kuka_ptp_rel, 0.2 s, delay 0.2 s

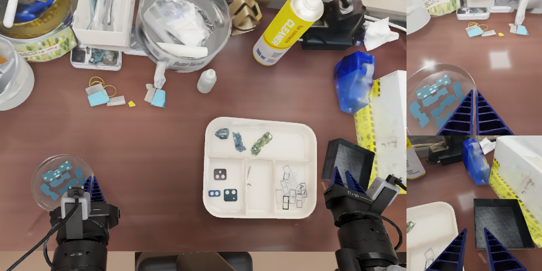R joints -7 -50 58 -134 32 87 1, 314 -255 82, 78 -27 -57, -33 -94 0, 30. L joints 31 20 -1 -121 16 27 86, 310 314 33, 82 0 -58, 0 -100 0, 6. Camera 313 214 720, 13 -21 -97, -3 -98 20

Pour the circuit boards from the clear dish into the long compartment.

R: GRIP(31.0)
L: PTP_REL {A1 0.08, A2 -0.13, A3 0.10, A4 -0.31, A5 -0.09, A6 0.17, A7 0.00}
L: GRIP(0.0)
